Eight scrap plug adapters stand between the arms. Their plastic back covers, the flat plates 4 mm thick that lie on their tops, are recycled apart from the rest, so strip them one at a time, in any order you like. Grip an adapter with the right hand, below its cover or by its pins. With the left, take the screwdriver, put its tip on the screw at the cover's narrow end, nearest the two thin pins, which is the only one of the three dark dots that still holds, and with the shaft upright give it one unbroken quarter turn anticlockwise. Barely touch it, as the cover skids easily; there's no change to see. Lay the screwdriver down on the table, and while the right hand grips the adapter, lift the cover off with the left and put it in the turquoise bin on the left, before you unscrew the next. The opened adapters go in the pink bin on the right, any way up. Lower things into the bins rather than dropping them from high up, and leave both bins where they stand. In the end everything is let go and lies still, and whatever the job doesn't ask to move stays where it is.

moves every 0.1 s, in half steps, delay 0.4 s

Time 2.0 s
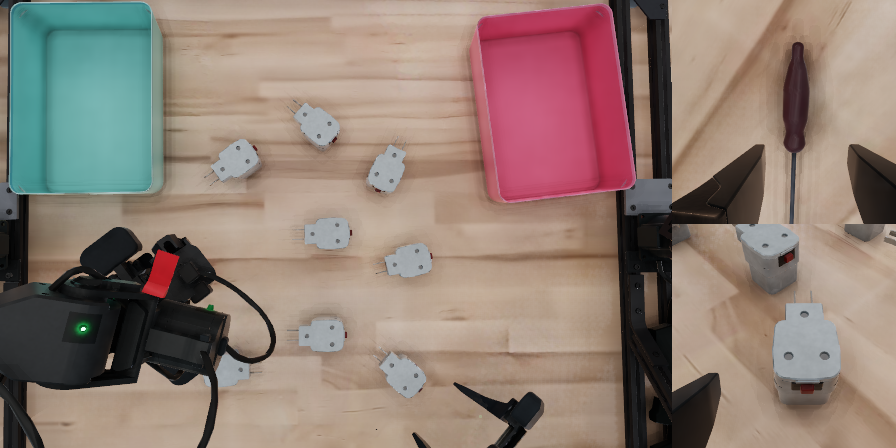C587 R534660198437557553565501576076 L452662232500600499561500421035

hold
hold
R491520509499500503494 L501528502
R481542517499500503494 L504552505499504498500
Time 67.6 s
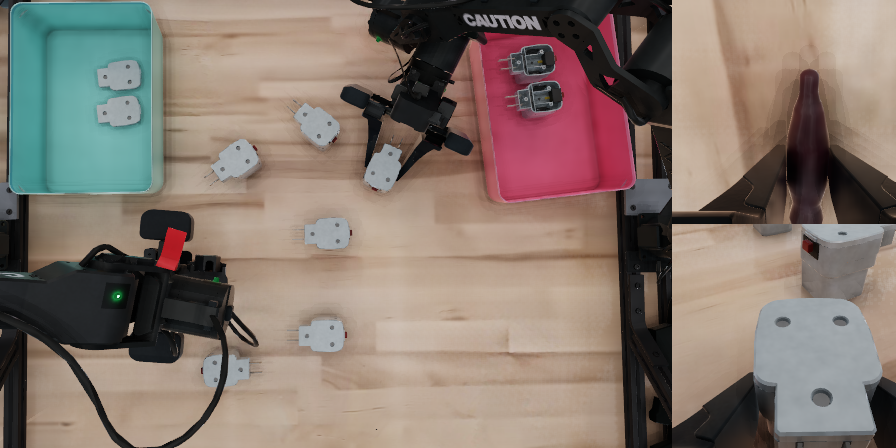C587 R520674274462540416409500541042 L450677237500600500492500400017

L502500499500500500518
L502500499500500500518
L500500500500500500513
hold
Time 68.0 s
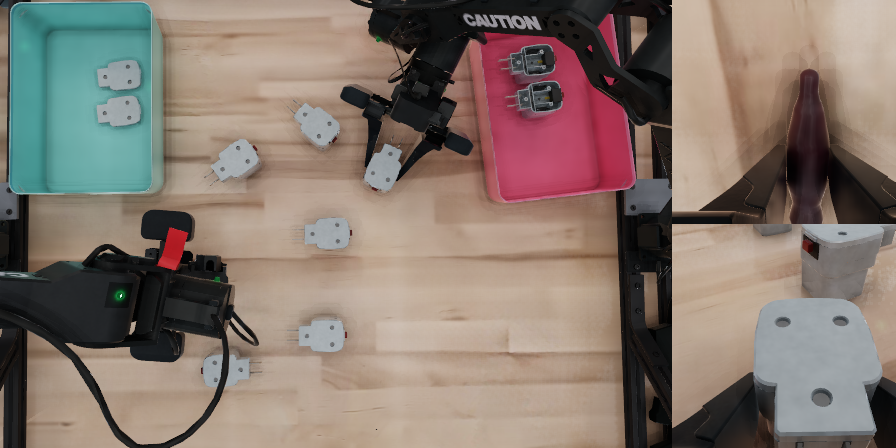C587 R520674274462540416409500541042 L450678237500600500492500400017

hold
hold
hold
L498460501
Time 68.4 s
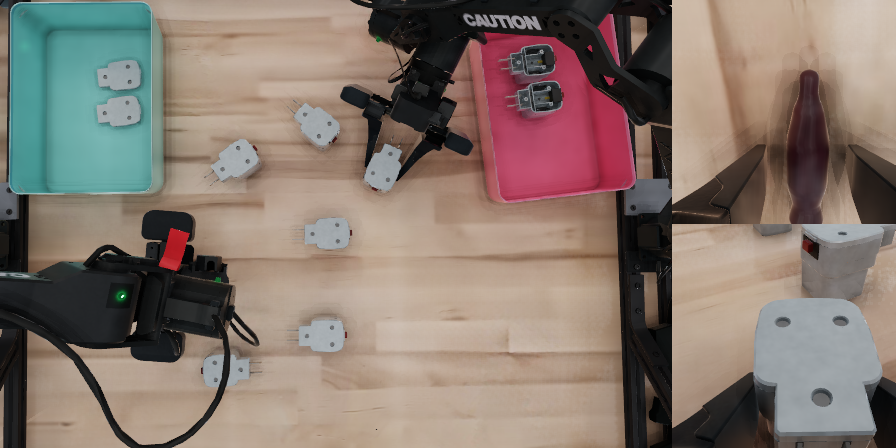C587 R520674274462540416409500541042 L450678237499600500492500400033

L498420501
L506404504501496497500
L510412508503492497500
L547434520507474486505
L578454535512458479505
L601470544516448473507
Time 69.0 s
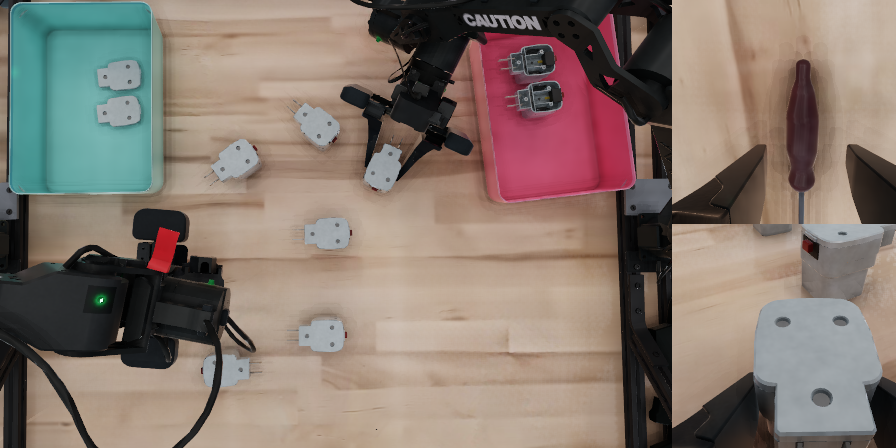C587 R520674274462540416409500541042 L450668237500600500492500400033

L609476547517444470505
L613478550516442468508
L610476549516442468505
L610474549516442468507
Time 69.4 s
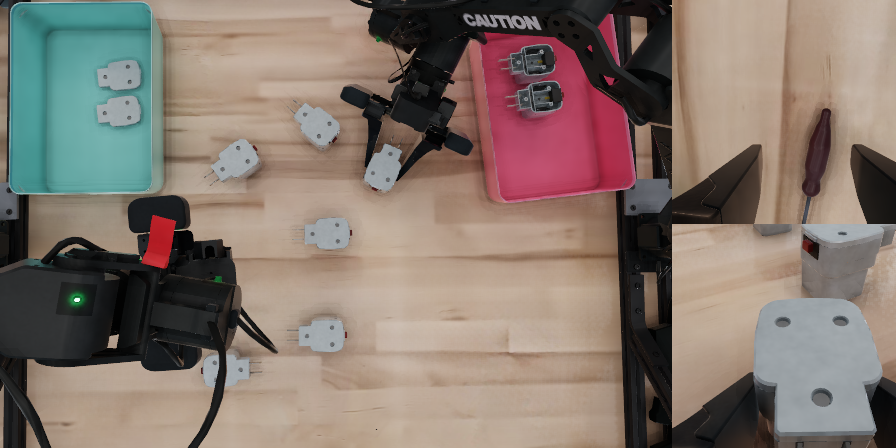C587 R520674274462540416409500541042 L462656241510599507513506401038

L610476549516440468505
L608476549516440468508
L609476551516442468505
L596488546514450474506
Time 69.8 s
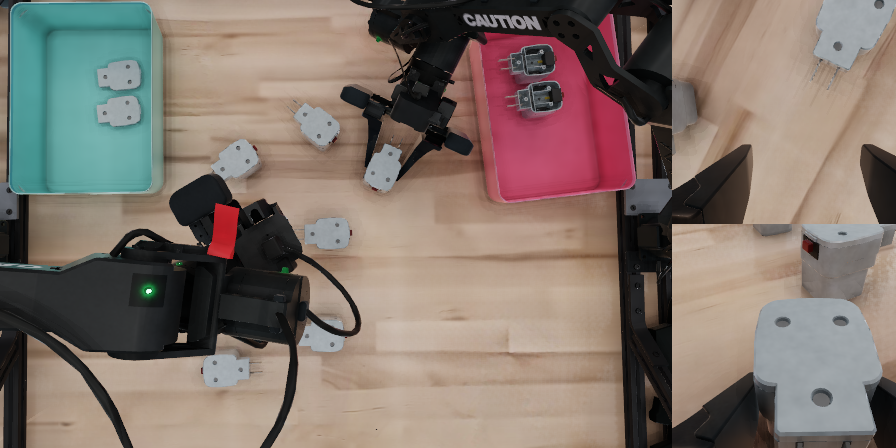C587 R520674274462540416409500541042 L487651252525592529556510418047

L584498543513456476500
L560520536509470485500
L542534534507482490500
L523552531503492497500
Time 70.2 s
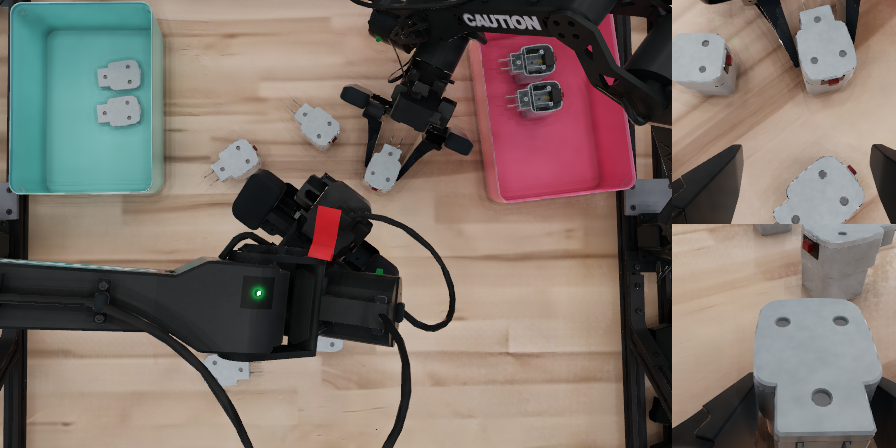C587 R520674274462540416409500541042 L506648260528583548583505444054

L517560527
L507540516
L502516505
hold
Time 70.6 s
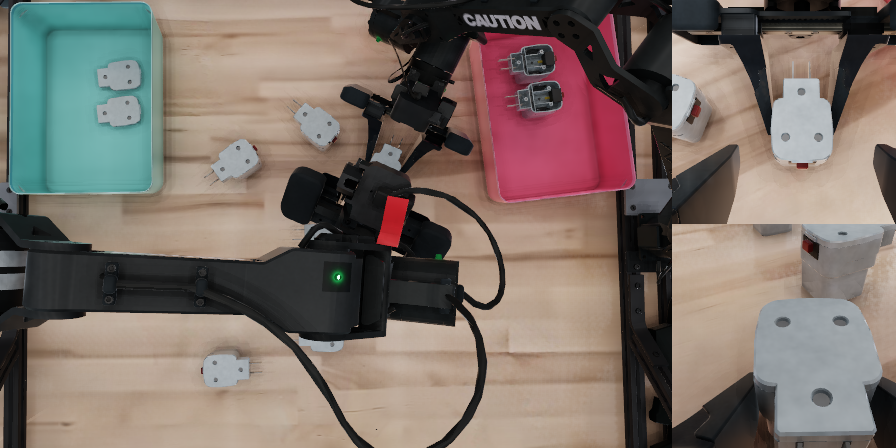C587 R520674274462540416409500541042 L517653268526577558592500460057

hold
hold
hold
L503512507500502500500
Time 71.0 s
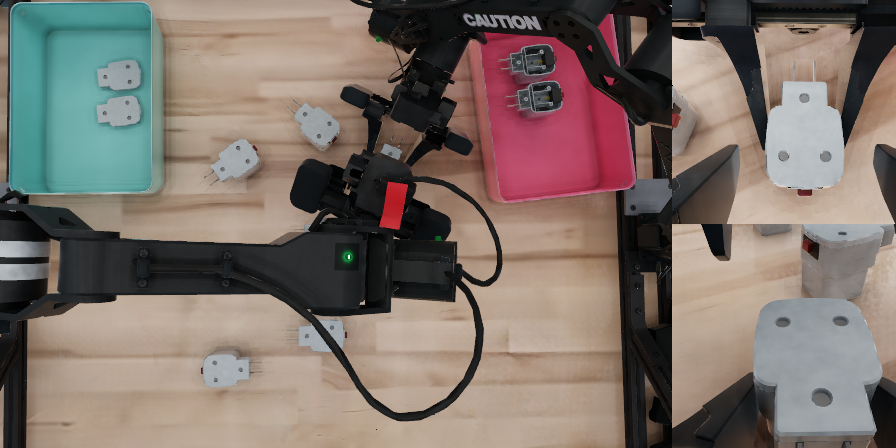C587 R520674274462540416409500541042 L519660271525577559592499461057

L507526516
L508532518500504500500
L507530515
L506522513
L505518511
L502510505501500502494
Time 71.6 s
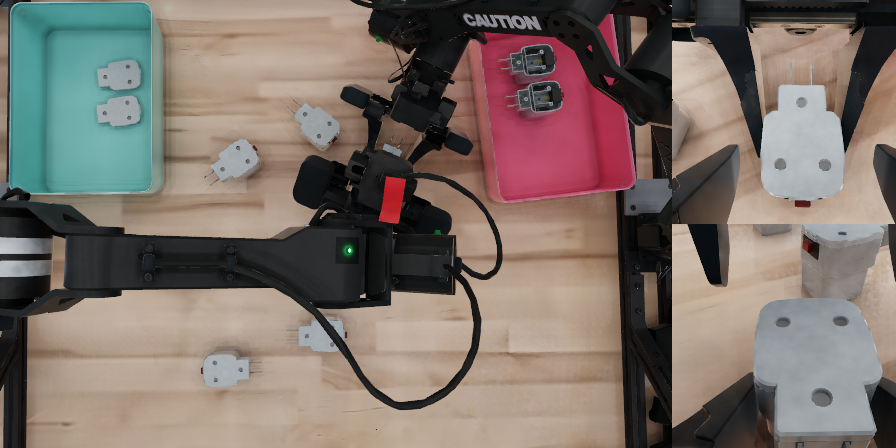C587 R520674274462540416409500541042 L519663273526577558592499460057

L501506502501500502494
L500500500500500500488
L500502500500500500488
L498502501500500500488
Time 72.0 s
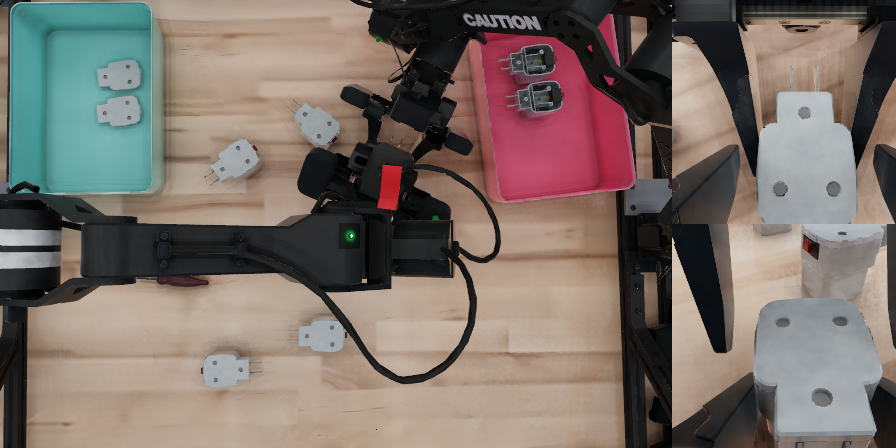C587 R520674274462540416409500541042 L521667275527577558591499459056

L500500500500500500488
L499500498500502500488
L500500500500500500488
L500502500500500500494
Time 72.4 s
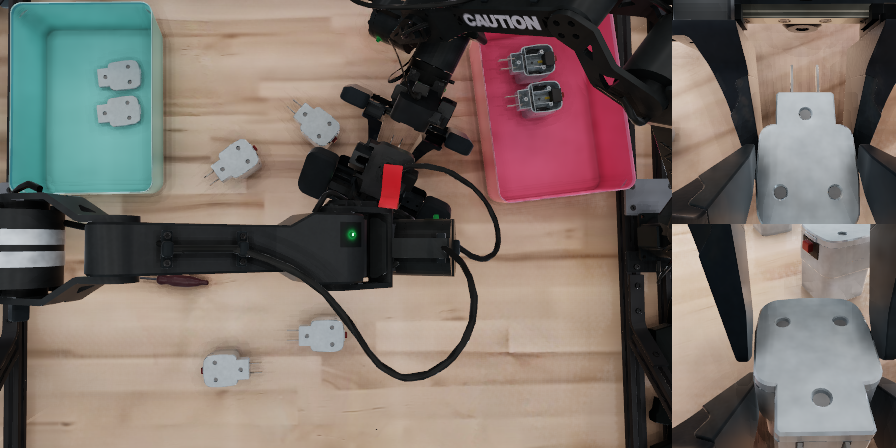C587 R520674274462540416409500541042 L521667275527577558591499459043

L500498500500500500494
L498500501500500500494
L500500500500500500504
hold
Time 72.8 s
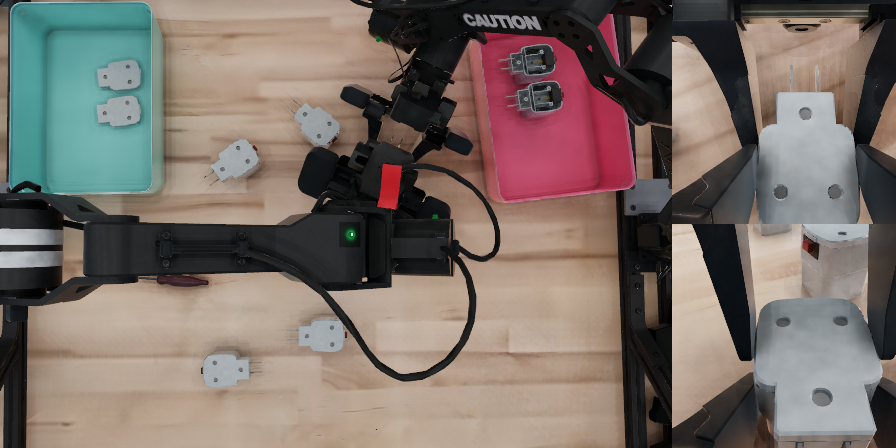C587 R520674274462540416409500541042 L521667275527577558591499459041

hold
L500490500
L500480500
L497466497
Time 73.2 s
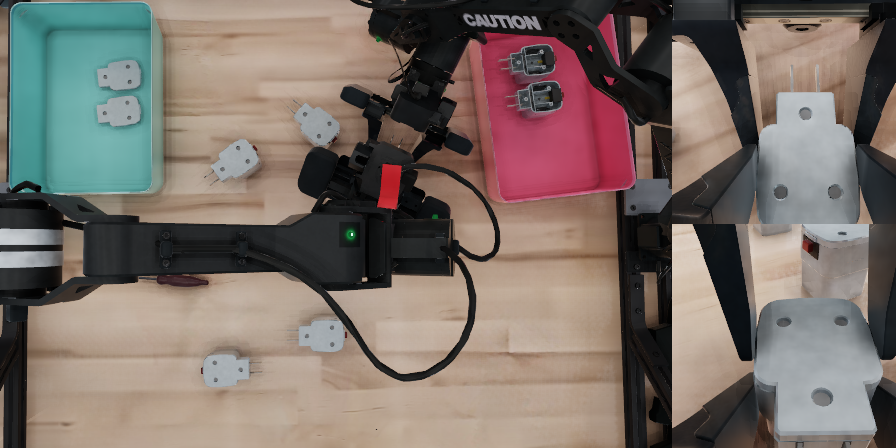C587 R520674274462540416409500541042 L521667275527577558591499459041

L496454495
L485440476
L472432458500502500500
L437452472498516505500
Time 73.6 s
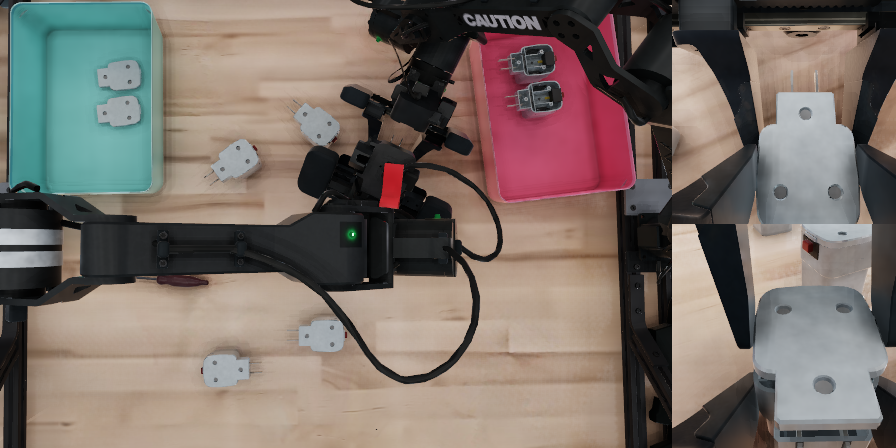C587 R520674274462540416409500541042 L520665275527577558591500459041

L407474494493528510500
R496482500 L383496518493538514500
R489466501 L376500522493542514500
R488454503503502501500 L370506524491544515500
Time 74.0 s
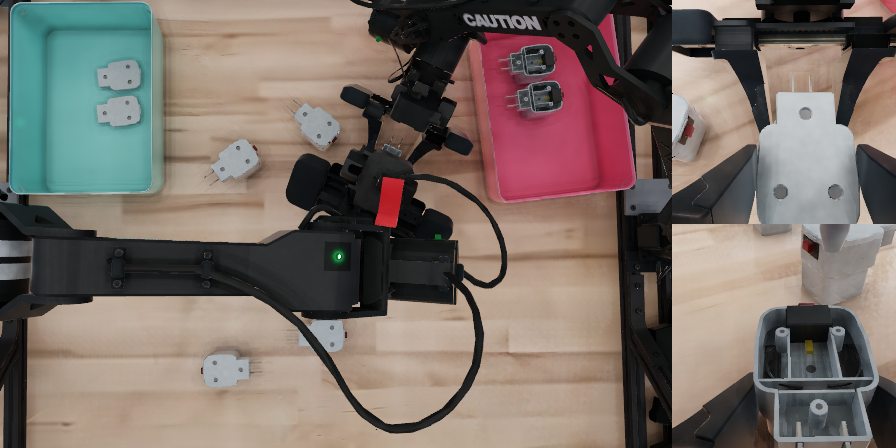C587 R520674274462540416409500541042 L514651269529577556590499456041

R492452506504506498500 L368506525491546515500
R500444513511514495500 L368504525491546515500
R509436520516522491500 L368504525493544514500
R513436525525532487500 L370504524493544514500
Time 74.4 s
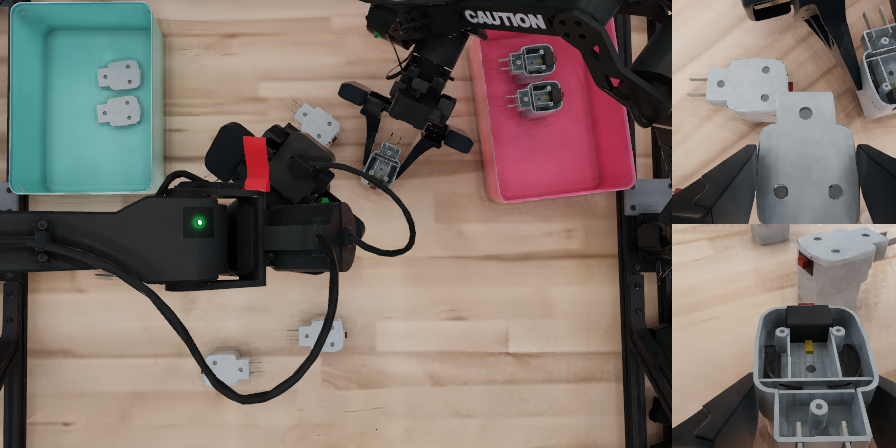C587 R519670274462540417409500541042 L493650272534583544576504435041

R515438528530538484500 L367504526492546517500
R537450527528544480500 L367504528492546517500
R557460524525548478500 L368502525491544515500
R592482519518552476500 L387518518492538512500
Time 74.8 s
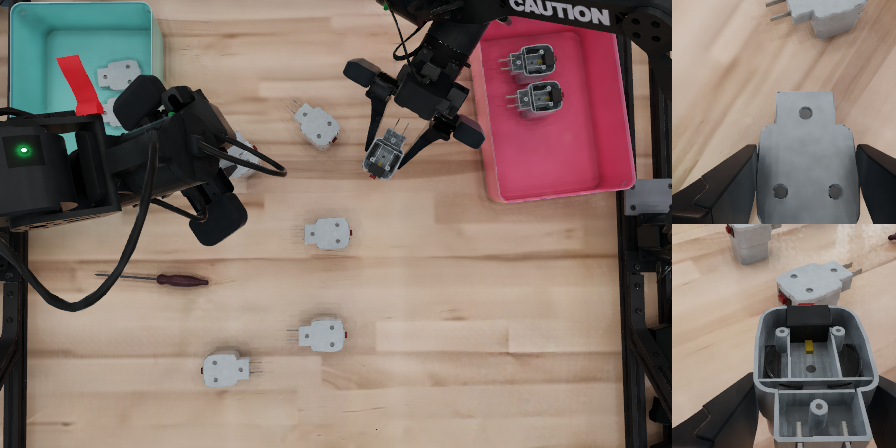C587 R520658277456549425414501551042 L467650278537589527552504415041

R614494518514554478500 L406530516494532511500
R630504515510556478500 L443556511496520506500
R632504514510556478500 L470574507499510503500
R623510514509552481500 L492580502
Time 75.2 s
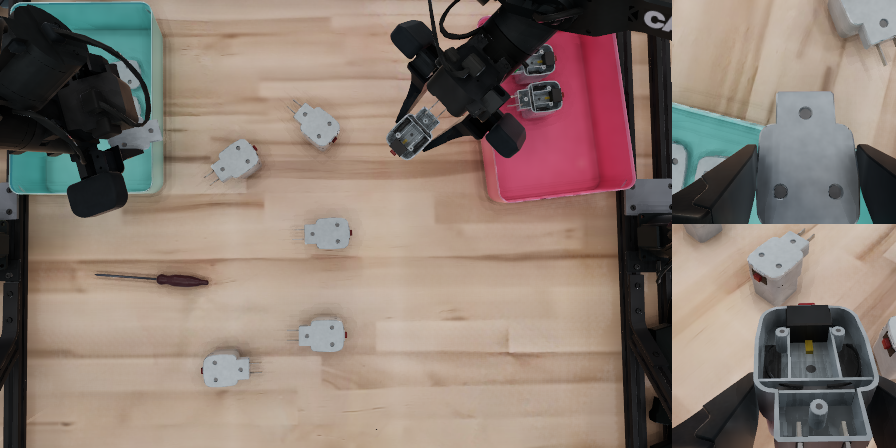C587 R531648283444570456438501578042 L438651283533594508520501402041

R616516513509548481500 L499576503
R572542509506532489500 L500560500
R537568505502518495500 L500544500
R510572502 L500520500
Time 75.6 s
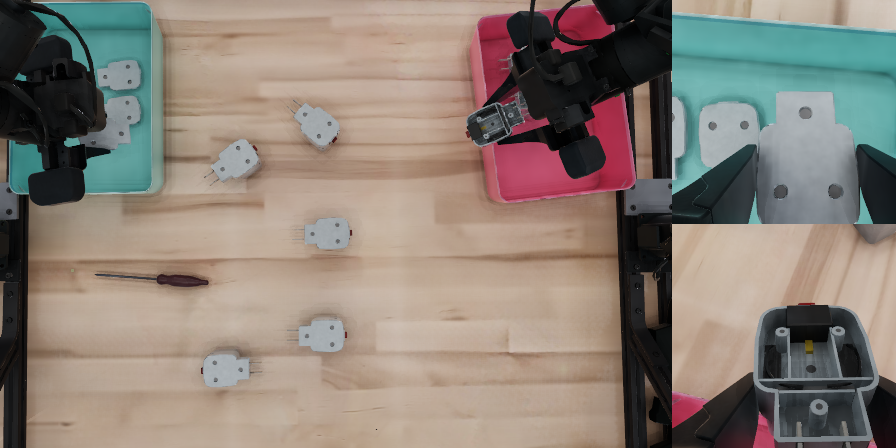C587 R557649286444581483472501596042 L430664285531595503512500401041

R503566501 L500508500
R499552498
R498540501
R499520503
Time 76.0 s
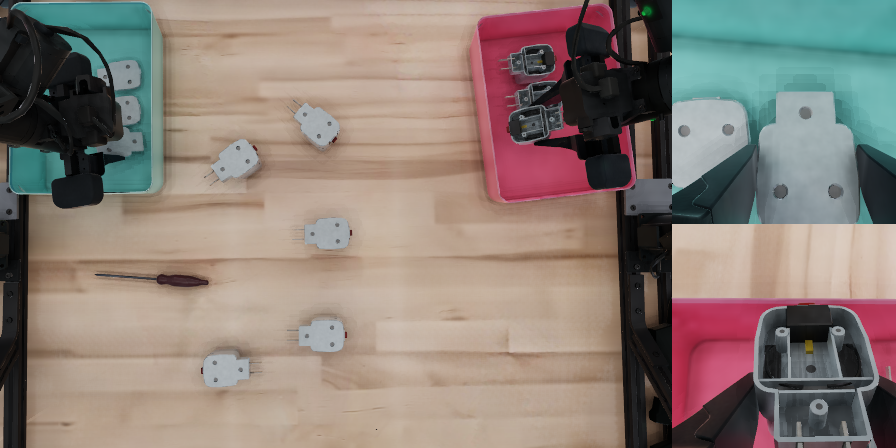C587 R567658287447584493487499599042 L430673285531595504511500401041

R500506500
hold
hold
hold
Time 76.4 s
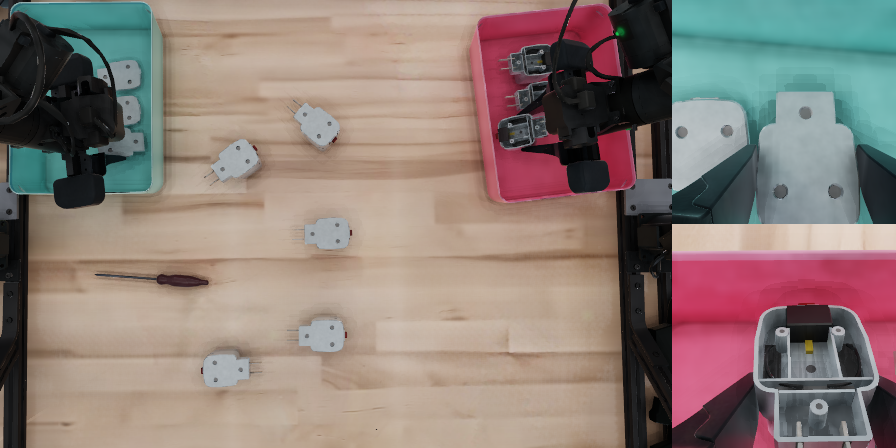C587 R567668287447584494487499599042 L430673285531595504511500401041

R500500500500498500514 L498498501500500500514
R500500500500500500509 L500500500500500500511
R500500500500500500505 L500500500500500500507
R499500498
hold
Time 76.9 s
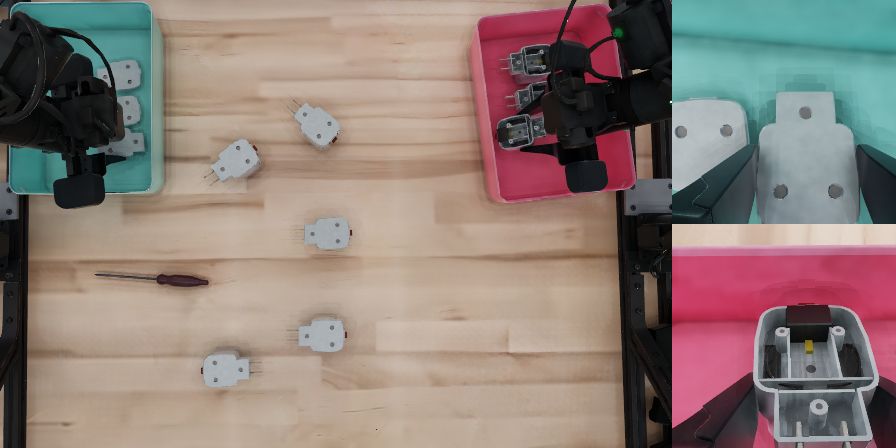C587 R567668287447584494487499599044 L430674285531595503511500401044

hold
R502462499 L500460500
R502424499 L500420500
R498408495 L500400496
